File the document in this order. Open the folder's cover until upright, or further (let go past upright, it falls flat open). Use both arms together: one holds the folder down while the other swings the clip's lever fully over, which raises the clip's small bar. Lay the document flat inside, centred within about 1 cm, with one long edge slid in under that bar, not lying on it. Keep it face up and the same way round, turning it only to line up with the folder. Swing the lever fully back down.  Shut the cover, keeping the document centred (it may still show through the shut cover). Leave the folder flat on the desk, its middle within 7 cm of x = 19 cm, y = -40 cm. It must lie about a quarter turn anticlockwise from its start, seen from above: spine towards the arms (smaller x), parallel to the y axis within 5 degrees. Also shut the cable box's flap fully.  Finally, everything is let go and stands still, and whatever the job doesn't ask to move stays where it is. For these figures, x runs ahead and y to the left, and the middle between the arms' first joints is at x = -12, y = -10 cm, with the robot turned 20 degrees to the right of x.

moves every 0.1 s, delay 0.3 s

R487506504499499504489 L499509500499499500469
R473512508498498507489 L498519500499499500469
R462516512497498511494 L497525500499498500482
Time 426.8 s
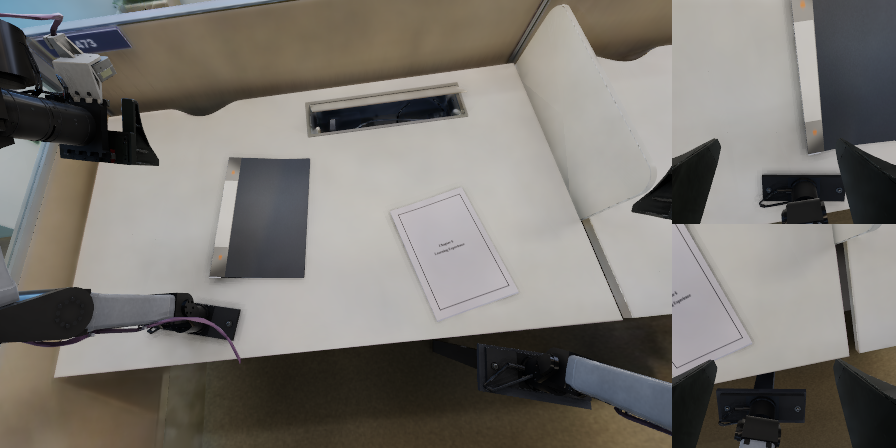C570 R616605288507587549599500486087 L397606325507588548599501483087

R470510510499500509500 L498514497
R470511511498501510500 L498511496502499500500
R465512513498500512500 L497514498502498500500
R458516514497499514500 L496520498
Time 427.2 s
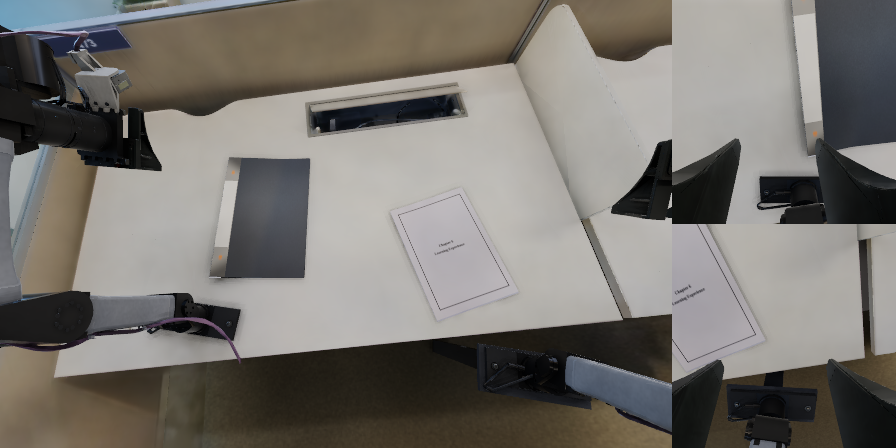C570 R608609290500589545599506489077 L397615325507590543599499484056

R468512510498500511500 L496514498
R467511509498500511500 L496513498501498501500
R464512511498500512500 L496514499502498501500
R457515513497499514500 L495520498501497501500
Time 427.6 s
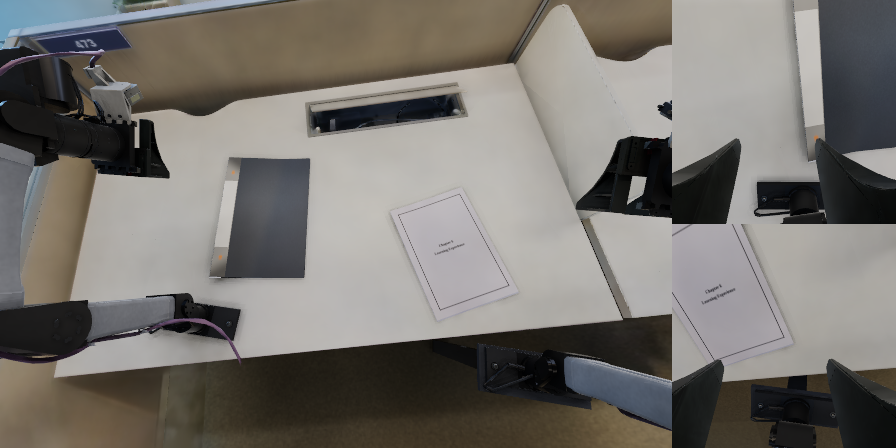C570 R597614294490590543598516490077 L397623325507591542599499485056

R467512509496500511500 L495514498
R466512509496500512500 L495514498501497500500
R463512511497499512500 L495515500502497500500
R457515511496498514500 L495520498501498501500
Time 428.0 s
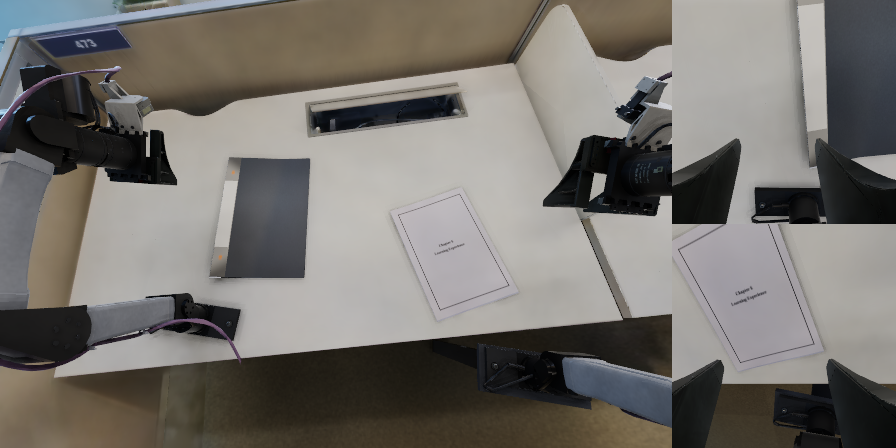C570 R588619297481590540597524492077 L396629325506591540599499487056

R467511507496499511500 L496514498
R466511507496500512500 L495514498501498501500
R462511509496499513500 L495515500502497501500
R456515510495498514500 L494520499501497501500
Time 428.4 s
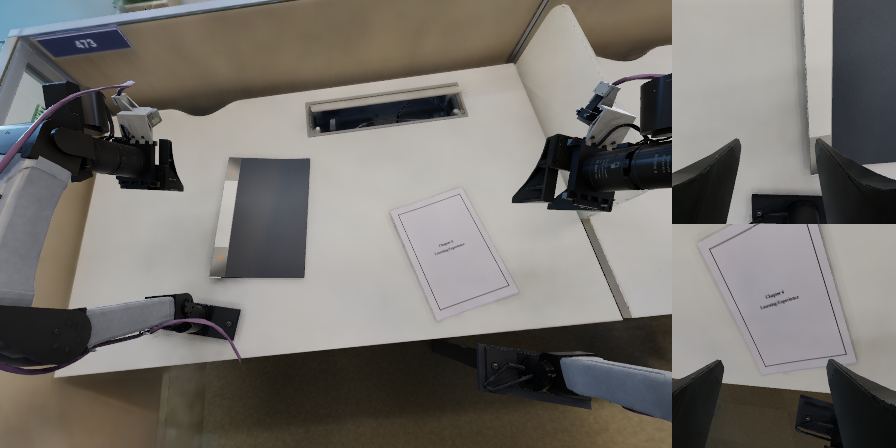C570 R577623301472588537594533493077 L395637324506592538599499488056

R466512506495499511500 L495514499
R466511505495499511500 L495514499501498500500
R463511508496499512500 L495516501501498500500
R456515510495498514500 L495522499500497500500
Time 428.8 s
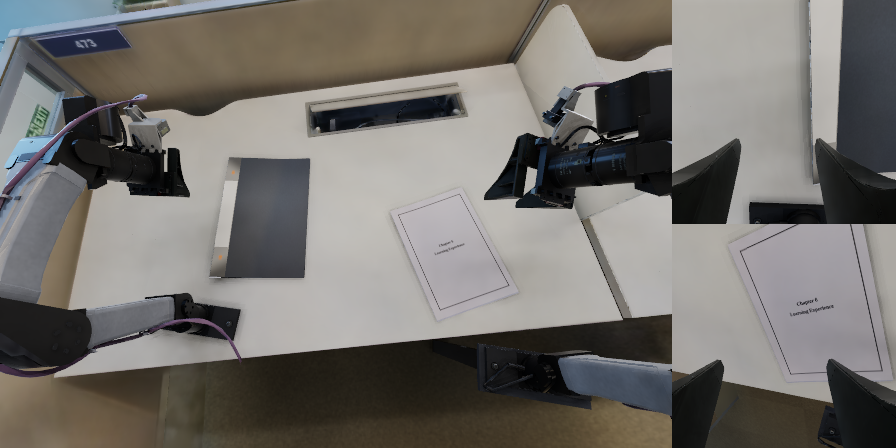C570 R567628305462586534590543493077 L394644324505593537600499490056

R467513504494499511500 L496516500
R466512504493499511500 L496517500500498501500
R463510507495498512500 L495520501500498501500
R456514509495497514500 L494526499498497501500
